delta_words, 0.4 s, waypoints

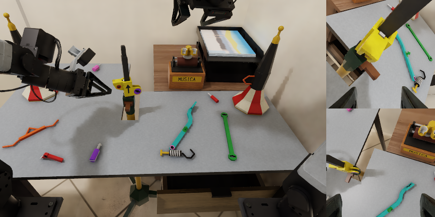R 67 148 488, -35 77 54, 91 13 40, 78. L -164 341 460, 80 51 31, 58 -55 -60, 45. Camera 465, 2 66 75, 100 -3 0

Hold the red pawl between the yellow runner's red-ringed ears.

R right 0 tipaway 0 open 1 L left 3 near 31 tipnear 23 ccw 19 tipleft 3 close 1
